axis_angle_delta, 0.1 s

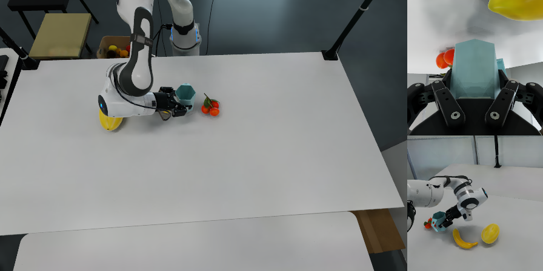R 567 70 70, -46 73 -51, -85 -53 0, 74. Camera 1104 154 856, -43 0 -90, -5 100 2

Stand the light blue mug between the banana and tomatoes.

position: 0.2 -0.3 -1.3; rotation: 0.80 0.46 0.39 1.1; gripper: 3.3
